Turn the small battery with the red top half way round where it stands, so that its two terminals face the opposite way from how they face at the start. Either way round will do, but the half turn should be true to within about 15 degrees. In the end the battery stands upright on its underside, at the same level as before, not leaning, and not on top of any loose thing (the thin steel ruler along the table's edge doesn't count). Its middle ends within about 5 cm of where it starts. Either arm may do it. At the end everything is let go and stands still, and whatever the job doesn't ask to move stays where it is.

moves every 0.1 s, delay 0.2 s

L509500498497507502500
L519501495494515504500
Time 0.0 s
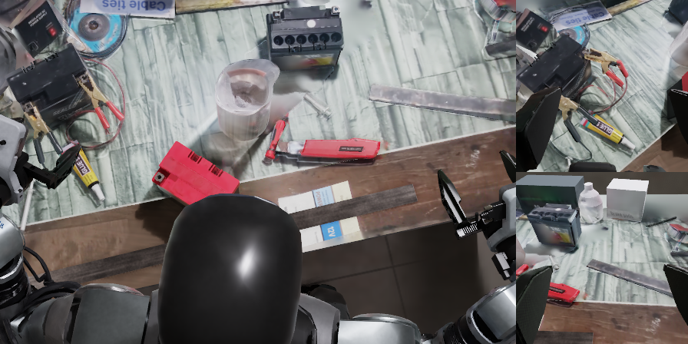C577 R567704306470527592595506530081e551712240 L429705317536558573590498457082e421705256

L525502494492520505500
L527503493491522505500
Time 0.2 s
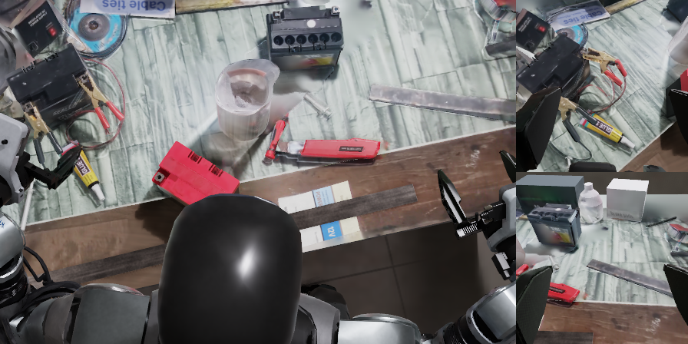C577 R567704306470527592595506530081e551712240 L430705316538560571588499453082e420704256

L526503493491522506500e488479505
L526503494492522506500e489477505
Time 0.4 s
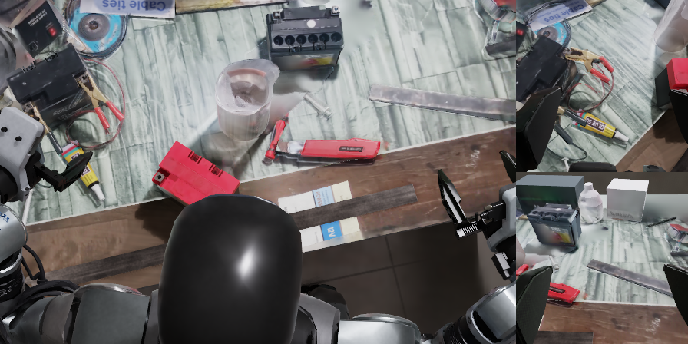C577 R567704306470527592595506530081e551712240 L435706315544564562582499443082e418701257

L526504493493521506500
L525504494493521506500
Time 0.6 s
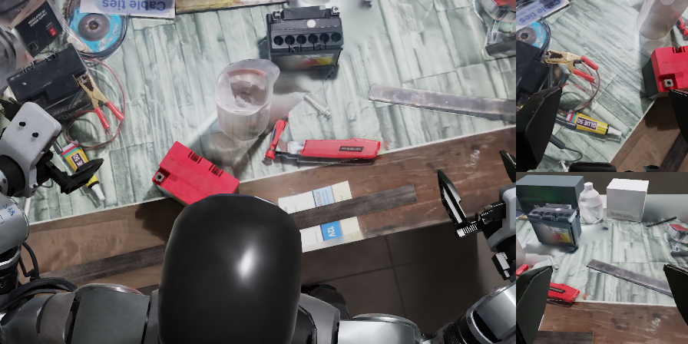C577 R567704306470527592595506530081e551712240 L439706314549570552573499432082e417697259

L524504494494521508500
L523505494494521508500
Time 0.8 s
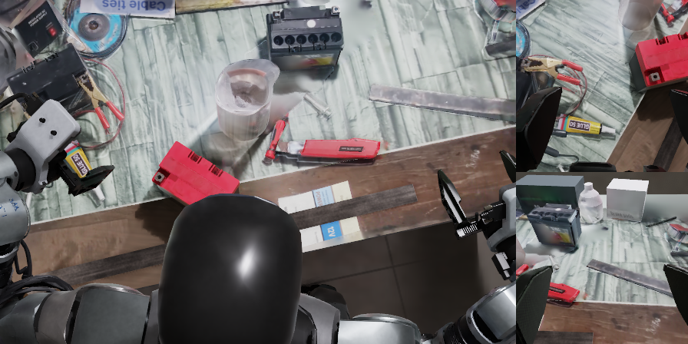C577 R567704306470527592595506530081e551712240 L444707313552574542564499423082e415693260

L522507493495521508500
L522508493495521509500e497474512
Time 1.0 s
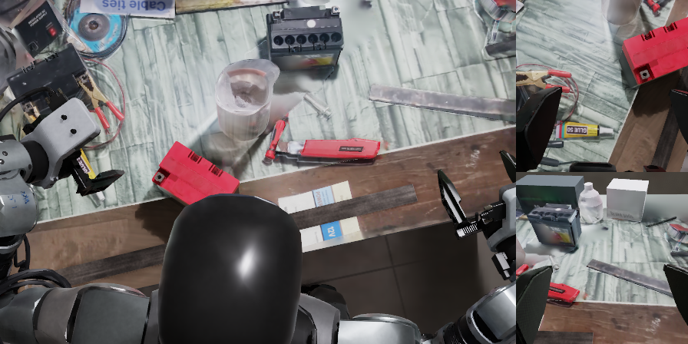C577 R567704306470527592595506530081e551712240 L448707312553578533553500415082e414690263

L521508494496521509500e498471513
L522508493496521508500
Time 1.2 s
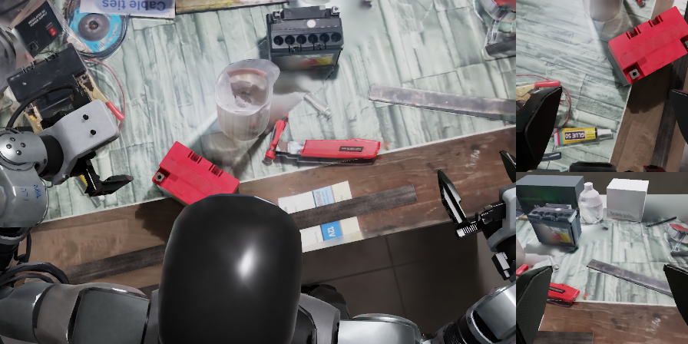C577 R567704306470527592595506530081e551712240 L452708311552582524541500409082e414687265

L522509494496521507500
L519511493496521509500
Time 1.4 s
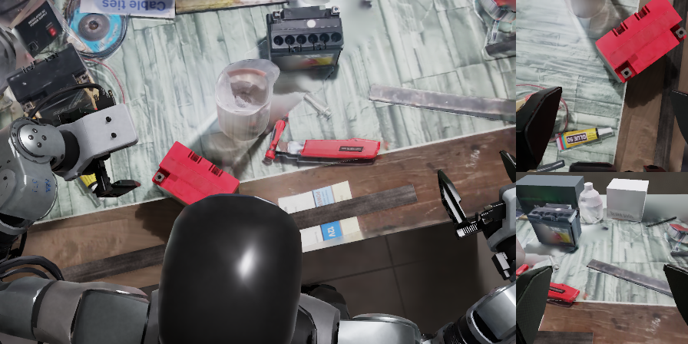C577 R567704306470527592595506530081e551712240 L456710310549586515529501404082e414682268

L517513492496520510500
L516515492496520511500
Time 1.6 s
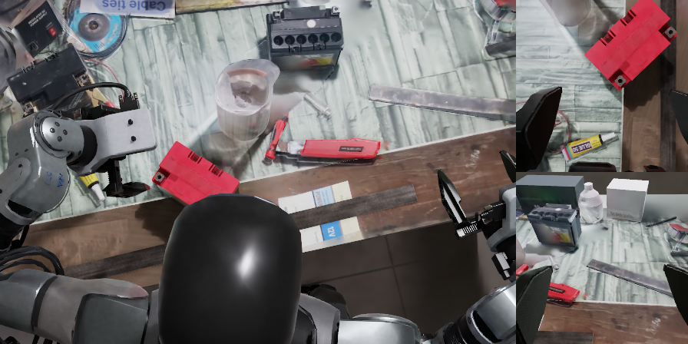C577 R567704306470527592595506530081e551712240 L460710309547588509515502401082e414679272

L514516493498520512500
L513516494499520512500
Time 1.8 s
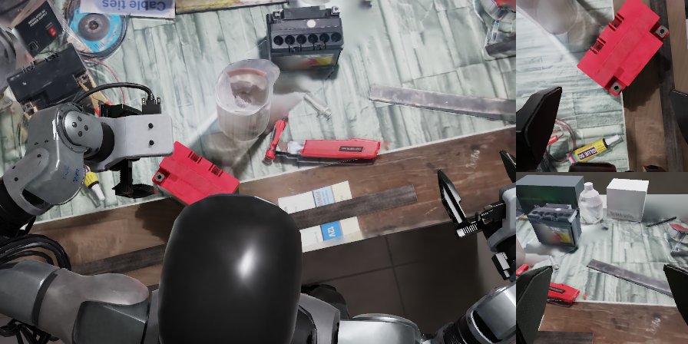C577 R567704306470527592595506530081e551712240 L463711308544590504506501400082e416677275

L511515495501520512500
L511513497503519511500e513494520
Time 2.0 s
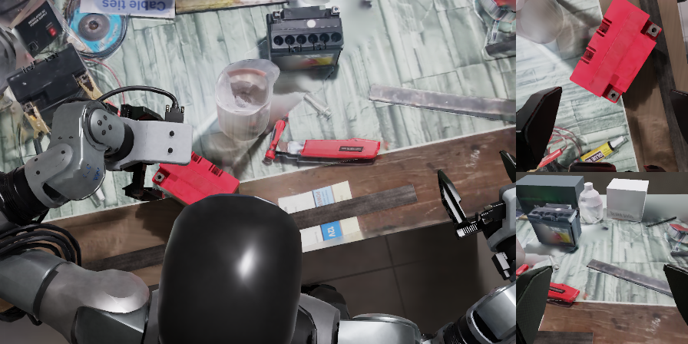C577 R567704306470527592595506530081e551712240 L467714307537593496489500401082e419678281

L507508499503513508500e509491513
L506508499502511507500
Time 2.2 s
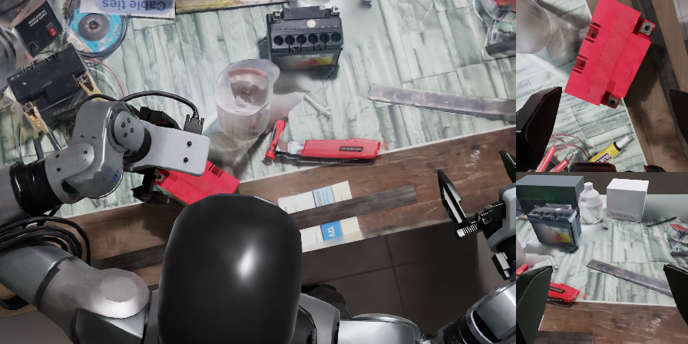C577 R567704306470527592595506530081e551712240 L469716306529595492477499403082e421678285

L507509498501512505500
L508507500503512505500
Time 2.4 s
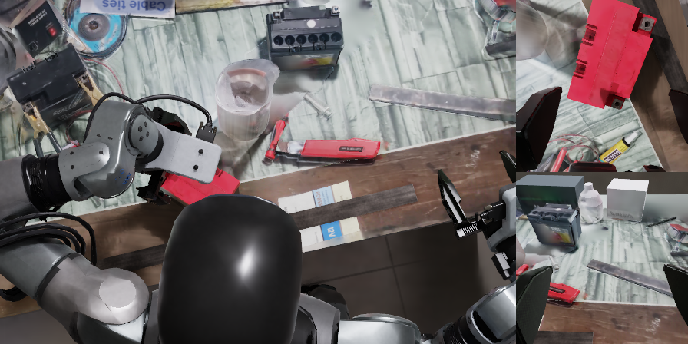C577 R567704306470527592595506530081e551712240 L470717306524597493471500404082e422676287

L505503502504509504500
L504501503504508503500e505490506
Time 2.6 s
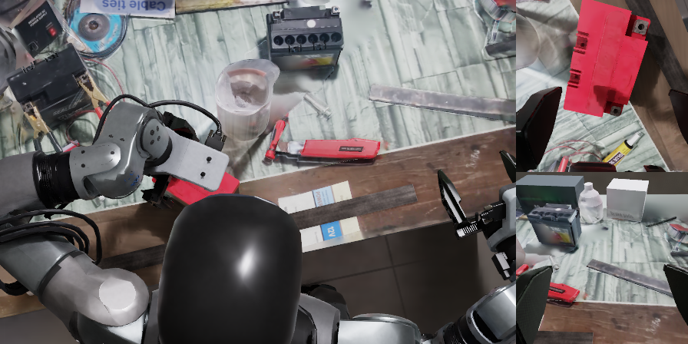C577 R567704306470527592595506530081e551712240 L471720304520597490462498407082e424677289

L504501503504508503500e505489505
L505503501502508503500
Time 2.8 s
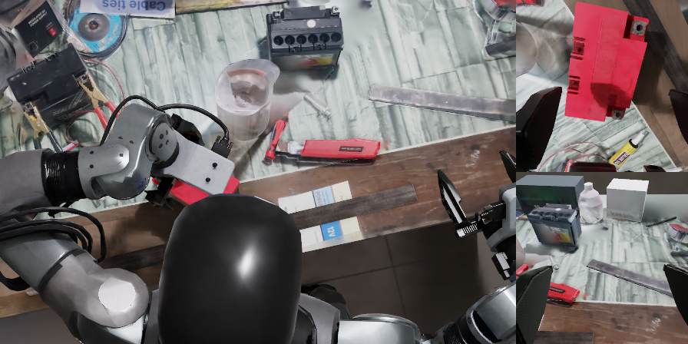C577 R567704306470527592595506530081e551712240 L472721304516598490457498410082e425676290

L505506500502508503500
L505504502503508503500
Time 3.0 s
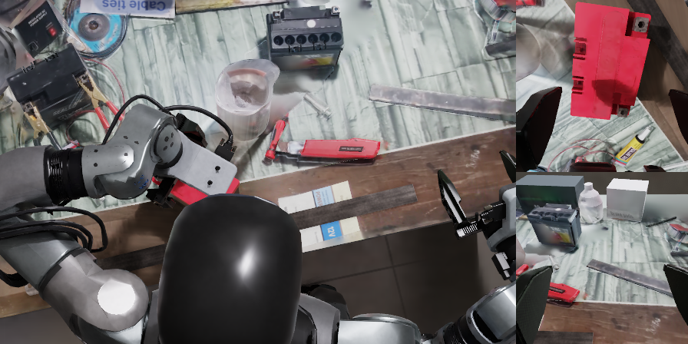C577 R567704306470527592595506530081e551712240 L472721305514599492454500411082e426675291

L504500505504506501500
L503498505503503500500
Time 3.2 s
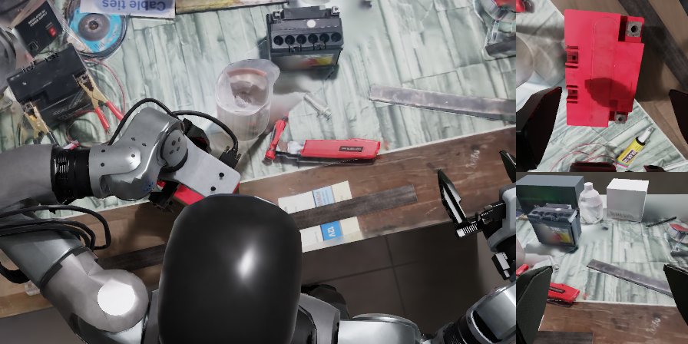C577 R567704306470527592595506530081e551712240 L473723303511599490449497414082e427675292

L502496505503501499500
L502496505
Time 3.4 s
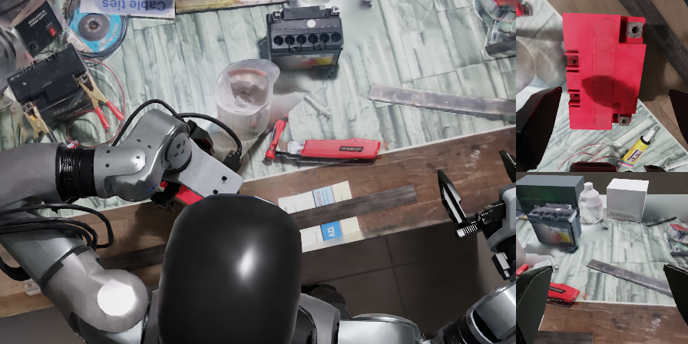C577 R567704306470527592595506530081e551712240 L474724303510599490446497416082e428675293

L502496505
L502496505
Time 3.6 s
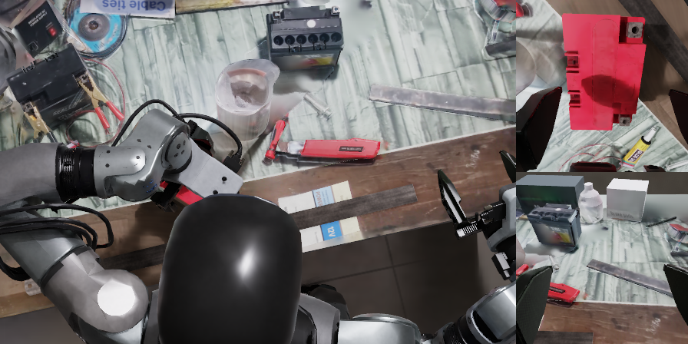C577 R567704306470527592595506530081e551712240 L474724303510599491445497416082e428675293

L502497504
L502497503
L501498502
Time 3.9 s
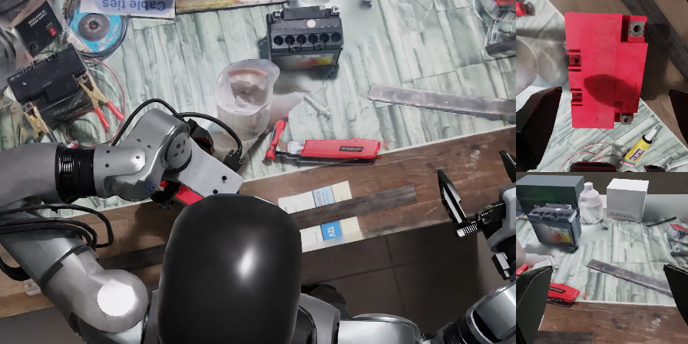C577 R567704306470527592595506530081e551712240 L474723304510599492445498416082e428675293

hold
hold
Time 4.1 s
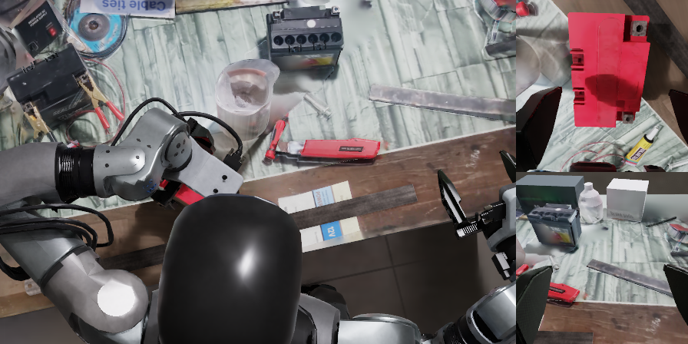C577 R567704306470527592595506530081e551712240 L474723304511599492445499416082e428675293

hold
hold
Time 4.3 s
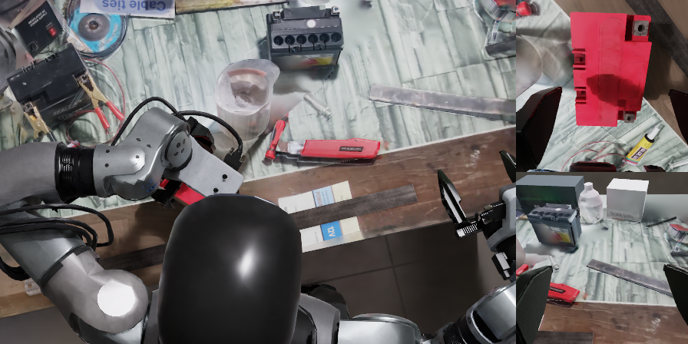C577 R567704306470527592595506530081e551712240 L474723304511599493445500416082e428675293

L502510501498501498500
L505520501497501495500
L505532500495500493500
L504534499495500493500
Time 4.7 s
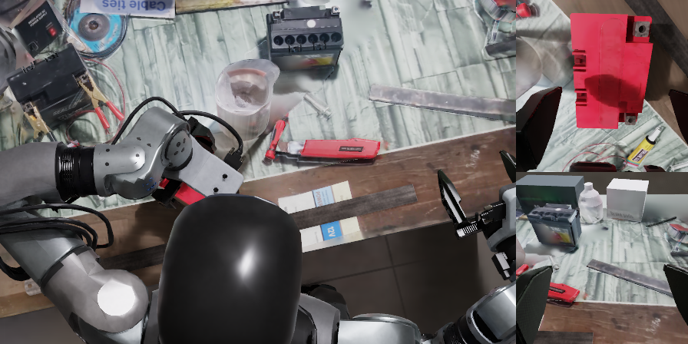C577 R567704306470527592595506530081e551712240 L474725304512599491445499416082e428676292

L503525499497501494500
L503520499498501495500
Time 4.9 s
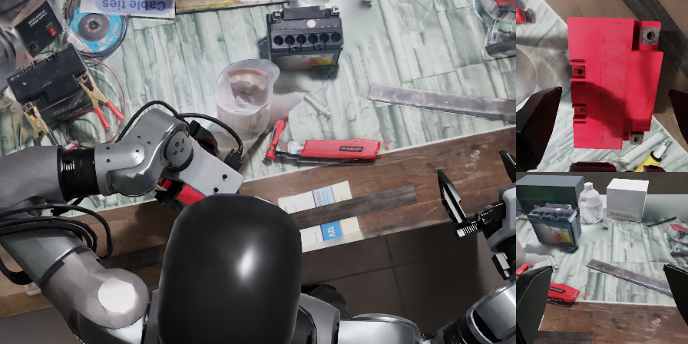C577 R567704306470527592595506530081e551712240 L475730304516598488446499416082e427679292

L502519498498501496500
L501514499
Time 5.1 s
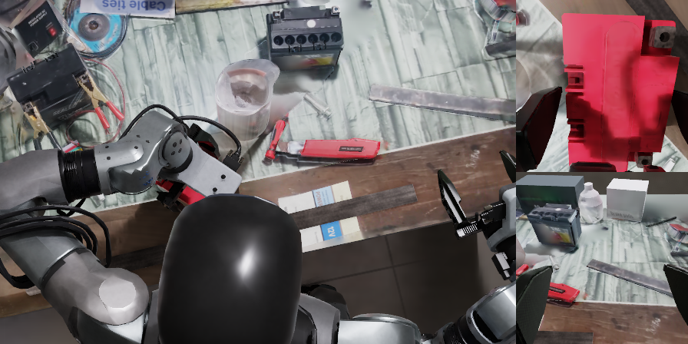C577 R567704306470527592595506530081e551712240 L476734304519597486446499416082e427681291

L500508499
L500505498
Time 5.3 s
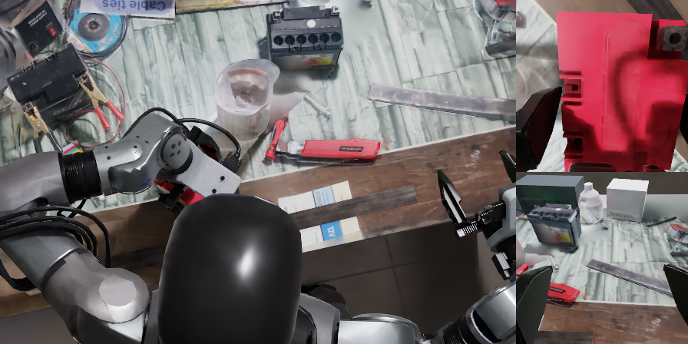C577 R567704306470527592595506530081e551712240 L476737304522597485445500416082e427683290

L499504497499500500460
L499503497499500500460
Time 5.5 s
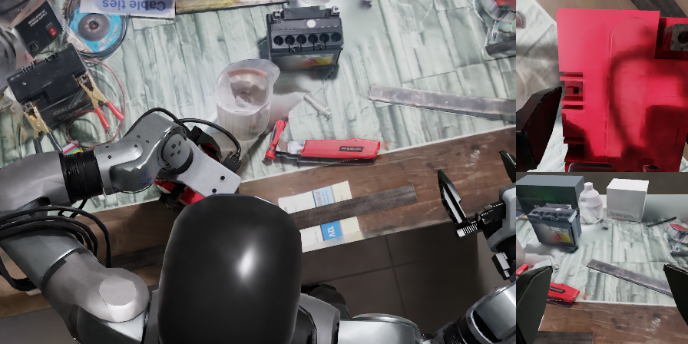C577 R567704306470527592595506530081e551712240 L476739305522596485445500416082e427684290

L500502498499500500460
L500502498499500500460
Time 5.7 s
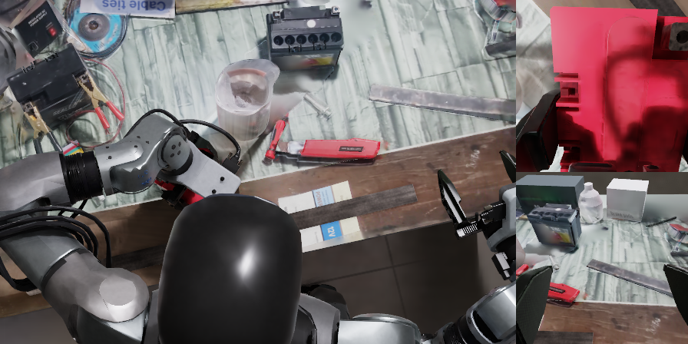C577 R567704306470527592595506530081e551712240 L476739304522596485445499416069e427684290

L500501498499500500460
L500495498
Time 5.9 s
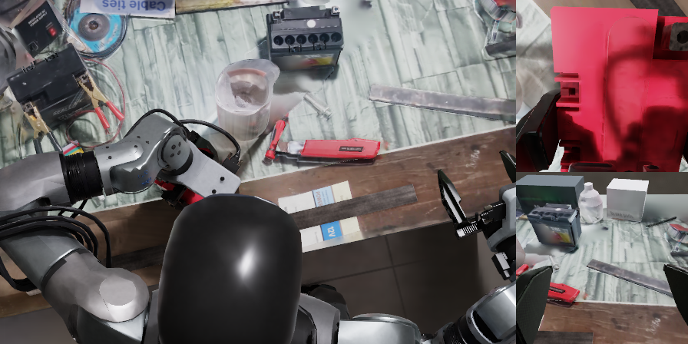C577 R567704306470527592595506530081e551712240 L476739304522596485445499416070e427684290

L500489498
L500483498
L501479499
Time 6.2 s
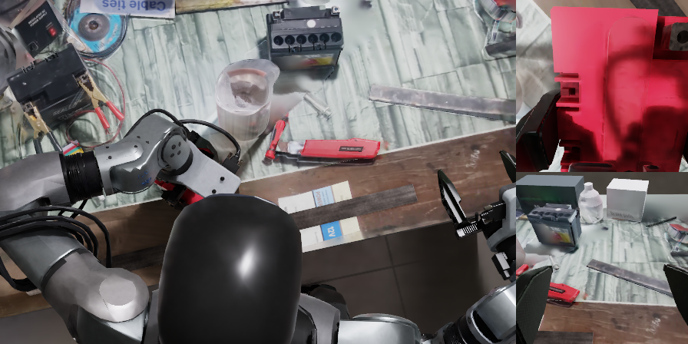C577 R567704306470527592595506530081e551712240 L476739304522596485445499416070e427684290

L505482501501502497490
L506487503502502497490
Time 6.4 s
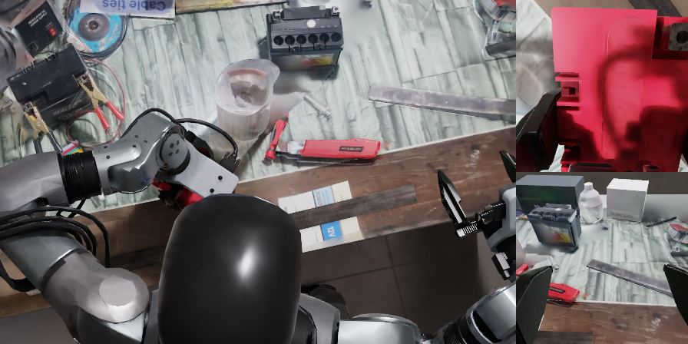C577 R567704306470527592595506530081e551712240 L475738304520597483447496416069e426683290

L504492502502501498490
L504492502
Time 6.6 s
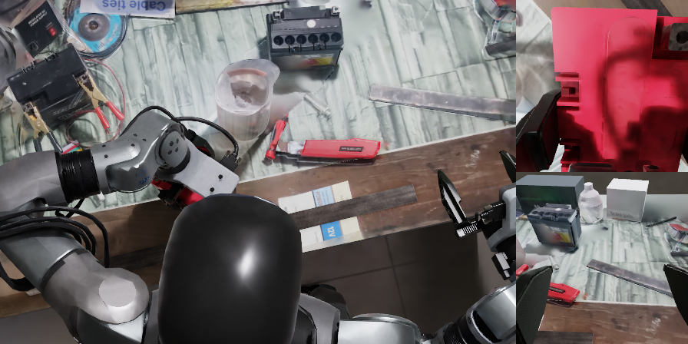C577 R567704306470527592595506530081e551712240 L475736304521596483446497416069e426682290

L504492503502501498490
L504493503502501498490
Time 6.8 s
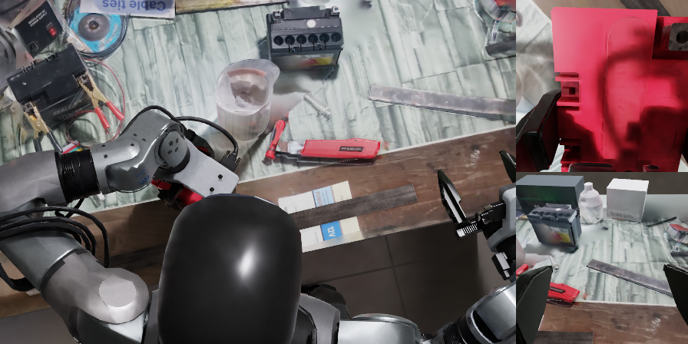C577 R567704306470527592595506530081e551712240 L475736304521596483446497416069e426682290

L503494502
L502497500
